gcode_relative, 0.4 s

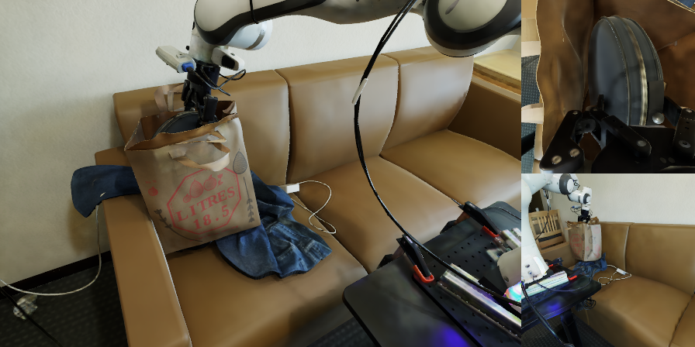R 673 444 381, -11 32 -94, 99 9 -8, 74. Camera 32 617 802, 64 -39 -67, -47 -88 6

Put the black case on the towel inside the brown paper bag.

G91 G1 X0.4 Y-1.1 Z1.3 A-0.3 B-0.4 C0.0 S82.2
